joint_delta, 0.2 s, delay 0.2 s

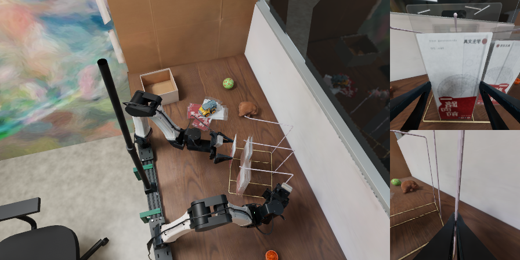R joints -4 126 72 42 -41 -7, 568 -175 149, 78 61 -16, 62 -79 -1, 3. L joints -36 94 32 59 -13 -1, 386 23 205, 93 -37 -5, -37 -93 -1, 82. Camera 101 -458 1240, 13 51 -85, 97 -24 0

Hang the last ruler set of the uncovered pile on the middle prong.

R500500500500500500497 L500490504497497501489
